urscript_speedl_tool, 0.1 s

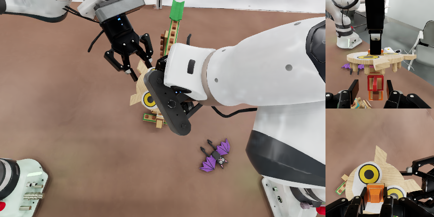R 9 414 220, -43 84 34, -49 -53 69, 31. L -42 441 282, 49 50 -71, -77 -13 -62, 53. Camera 790, 3 93 37, 100 -3 0

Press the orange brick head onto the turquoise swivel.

speedl(in_tool([-0.004, 0.000, -0.002, 0.00, 0.00, 0.00]), a=5) # right
rq_move(255) # right
speedl(in_tool([0.000, 0.000, 0.000, 0.00, 0.00, 0.00]), a=5) # left
rq_move(105) # left
